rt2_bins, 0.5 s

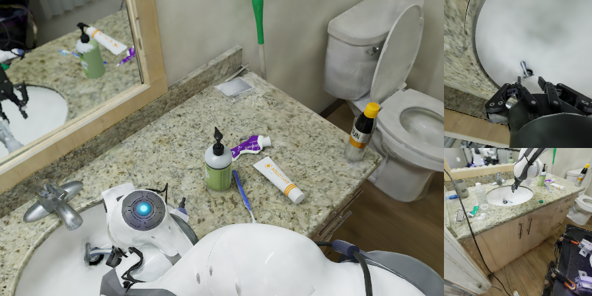R 340 680 8, 17 39 -90, -99 4 -17, 51. Camera 8 336 879, 60 18 -78, 30 -95 1

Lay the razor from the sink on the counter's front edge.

0 133 138 107 122 126 143 128
